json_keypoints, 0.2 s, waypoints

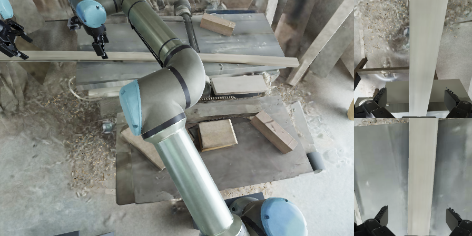R 771 104 62, -2 -16 -99, 99 -11 0, 88. L 802 414 64, -6 -49 -87, 99 -10 -1, 88. Camera 66 1 799, 41 -17 -90, -19 -98 10
{"right": {"points": [773.3, 122.9, 180.2, 717.9, 109.8, 61.6, 824.8, 98.0, 61.8]}, "left": {"points": [808.9, 473.0, 168.1, 855.6, 408.1, 63.8, 748.6, 419.3, 64.4]}}

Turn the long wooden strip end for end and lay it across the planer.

{"right": {"points": [774.2, 126.4, 172.2, 718.8, 112.2, 53.8, 825.8, 101.1, 53.9]}, "left": {"points": [811.4, 472.7, 159.8, 858.1, 407.8, 55.4, 751.1, 419.1, 55.9]}}
